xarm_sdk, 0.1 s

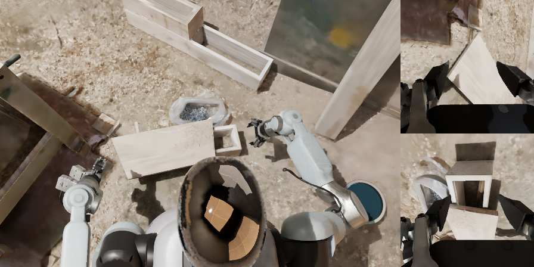R 465 -208 230, 18 32 -93, -98 -5 -21, 71. L 319 412 329, 55 5 -83, 76 -43 48, 71. Camera 4 38 1552, 34 -2 -94, -4 -100 1
right.set_servo_cartesian([464.5, -208.1, 229.5, -167.3, 17.8, -83.3])
right.set_gripper_position(653)
left.set_servo_cartesian([318.8, 412.4, 328.6, 149.9, -16.0, 69.6])
left.set_gripper_position(655)

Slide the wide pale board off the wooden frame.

right.set_servo_cartesian([464.3, -208.5, 229.6, -167.3, 17.8, -83.3])
right.set_gripper_position(645)
left.set_servo_cartesian([333.0, 416.3, 311.5, 153.2, -10.0, 75.4])
left.set_gripper_position(648)
